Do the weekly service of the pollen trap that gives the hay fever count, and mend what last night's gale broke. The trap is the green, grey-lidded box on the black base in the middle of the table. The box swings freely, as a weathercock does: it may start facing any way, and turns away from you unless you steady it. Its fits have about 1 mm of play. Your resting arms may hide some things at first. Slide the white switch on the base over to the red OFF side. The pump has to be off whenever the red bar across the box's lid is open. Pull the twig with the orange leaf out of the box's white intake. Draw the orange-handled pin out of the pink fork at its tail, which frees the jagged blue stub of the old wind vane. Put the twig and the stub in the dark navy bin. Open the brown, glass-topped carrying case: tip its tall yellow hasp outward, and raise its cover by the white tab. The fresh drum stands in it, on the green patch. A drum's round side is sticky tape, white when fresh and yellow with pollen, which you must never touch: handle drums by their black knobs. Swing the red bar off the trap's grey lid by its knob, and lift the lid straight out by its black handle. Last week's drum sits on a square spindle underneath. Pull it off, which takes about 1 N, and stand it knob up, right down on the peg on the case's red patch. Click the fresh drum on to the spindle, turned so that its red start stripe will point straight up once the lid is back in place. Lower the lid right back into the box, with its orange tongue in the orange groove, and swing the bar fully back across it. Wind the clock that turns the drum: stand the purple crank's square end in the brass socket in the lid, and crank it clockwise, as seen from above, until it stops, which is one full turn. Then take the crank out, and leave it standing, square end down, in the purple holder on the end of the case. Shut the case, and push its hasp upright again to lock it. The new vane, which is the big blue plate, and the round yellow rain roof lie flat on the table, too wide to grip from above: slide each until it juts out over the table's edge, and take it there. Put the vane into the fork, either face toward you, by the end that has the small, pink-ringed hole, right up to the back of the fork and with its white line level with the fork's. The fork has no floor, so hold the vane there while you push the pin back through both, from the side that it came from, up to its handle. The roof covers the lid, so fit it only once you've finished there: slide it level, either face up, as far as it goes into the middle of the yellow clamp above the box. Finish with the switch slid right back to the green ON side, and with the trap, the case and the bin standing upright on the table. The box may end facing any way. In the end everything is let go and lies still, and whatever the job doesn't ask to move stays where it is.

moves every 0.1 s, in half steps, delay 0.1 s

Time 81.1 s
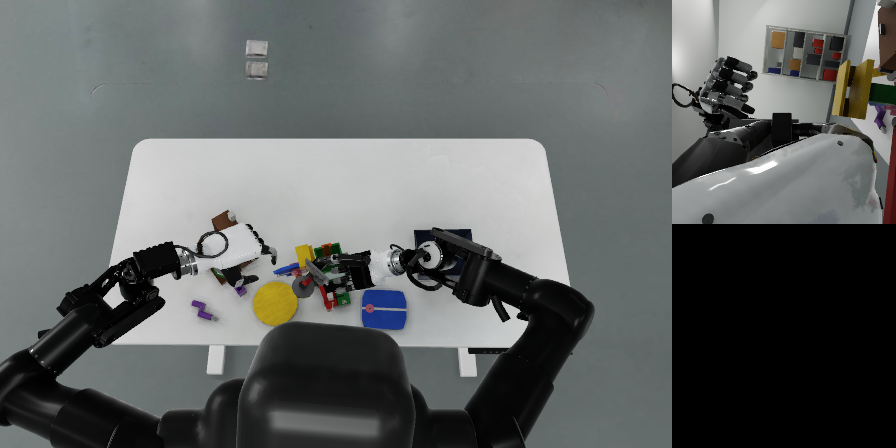C568 R484751328401489512491599512014e587699290 L458738319549583472575477562040e372697259

Re493476509 L512480499511516511500
R498496500 L514480495511518513500
R498496500 L515482491511524517500
L516480495511520511500
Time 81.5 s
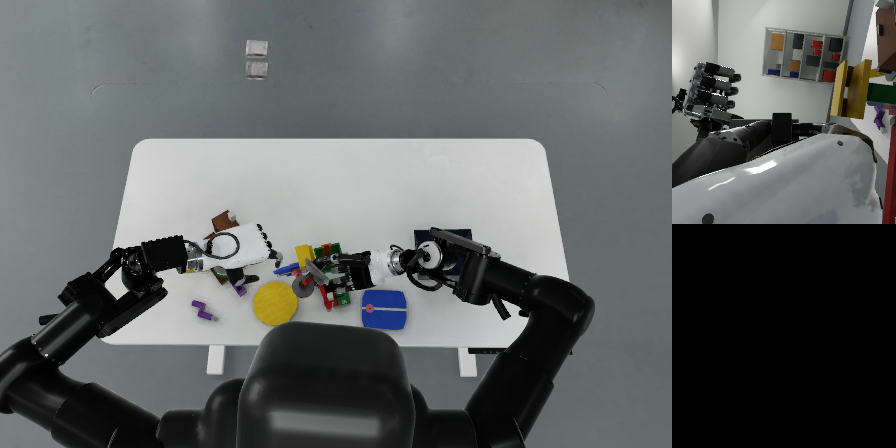C568 R483751328401489512491599511014e586697291 L460735317535589472585482549040e374695264

L518484497511518511500
Re493484507 L519486492511522517500
Re493482507 L520486494511518511500
L522488496511518509500
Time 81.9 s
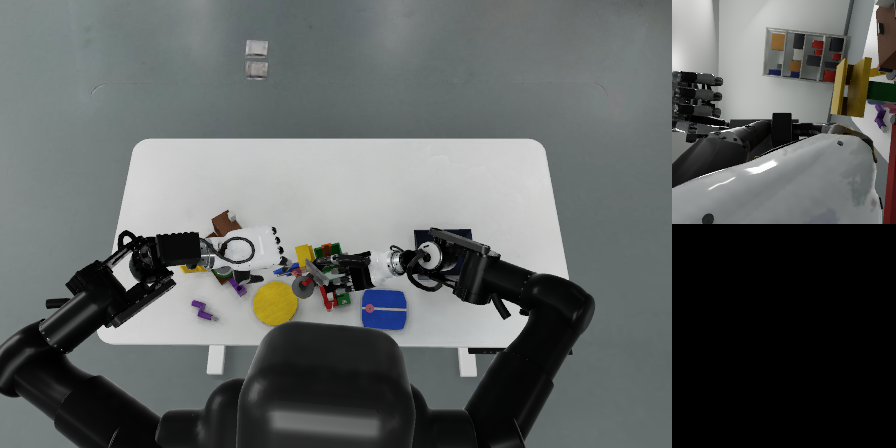C568 R483751328401489512491599511014e585695292 L463733315522594475593487535040e377693270

L523496492509520513500e519478533
L528492494509518513500e521474536
L518486503509510507500
L516496501506510505500
